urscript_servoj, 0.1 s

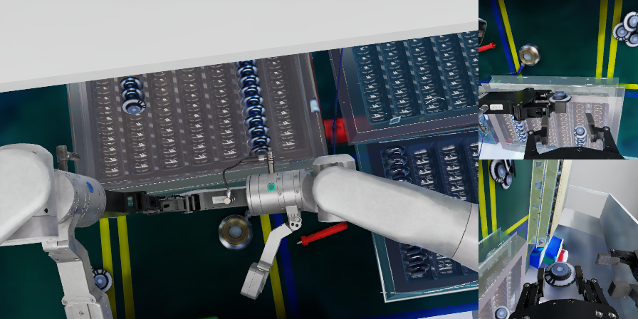R joints 31 34 -69 -98 -68 -26 -5, 308 149 164, 6 98 -21, -23 22 95, 39. L joints -118 67 121 -127 6 -34 -62, 297 180 232, 6 -22 -97, 2 97 -22, 49. Camera 170 49 1021, 22 -3 -98, -12 -99 0
servoj([0.5474, 0.5847, -1.2072, -1.7093, -1.1853, -0.4466, -0.0840]) # right
rq_move(113) # right
servoj([-2.0566, 1.1621, 2.1100, -2.2114, 0.1035, -0.5915, -1.0738]) # left
rq_move(79) # left

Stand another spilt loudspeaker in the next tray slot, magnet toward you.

servoj([0.4916, 0.5631, -1.1515, -1.6971, -0.7590, -0.4686, 0.1389]) # right
rq_move(154) # right
servoj([-2.0701, 1.1535, 2.1074, -2.2519, 0.0986, -0.5361, -1.1044]) # left
rq_move(78) # left
